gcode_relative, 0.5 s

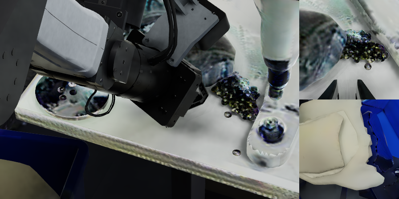R 274 -269 319, 47 0 -88, 1 -100 0, 98. L 443 362 42, 70 -8 -71, -11 -99 0, 20. Camera -97 -106 751, 50 49 -71, 68 -73 -3

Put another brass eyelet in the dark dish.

T2 G91 G1 X14.8 Y-25.9 Z-14.3 A0.1 B-0.2 C0.0 S20.9
